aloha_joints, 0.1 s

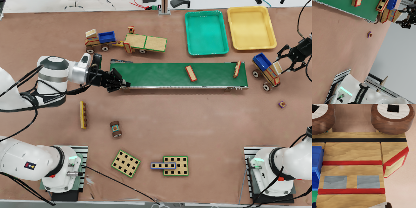R joints 8 32 -36 -107 39 88 18, 465 -596 139, -36 61 -71, -88 -48 3, 63. L joints -17 -11 -4 -155 -91 112 26, 318 164 271, -11 -94 -33, 40 -34 85, 0. Camera -22 4 1024, 31 4 -95, 1 -100 -4
[-0.297, -0.189, -0.074, -2.697, -1.586, 1.957, 0.459, 0.00, 0.143, 0.553, -0.621, -1.860, 0.678, 1.534, 0.310, 0.71]

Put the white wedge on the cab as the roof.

[-0.297, -0.189, -0.074, -2.697, -1.586, 1.957, 0.459, 0.00, 0.152, 0.592, -0.619, -1.849, 0.654, 1.555, 0.315, 0.26]
